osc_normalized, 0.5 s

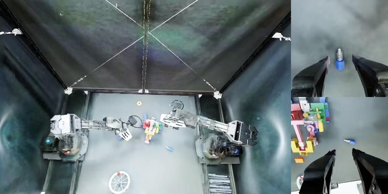R 96 -170 213, 0 0 -100, -24 -97 0, 27. L 83 138 36, 1 -1 -100, -73 -68 0, 41. Camera -202 5 1269, 43 -2 -90, 2 -100 3

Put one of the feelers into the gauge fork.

[0.000, 0.000, 0.000, 0.000, 0.000, 0.000, 0.08, 0.002, -0.003, -0.080, 0.000, 0.000, 0.000, -0.39]
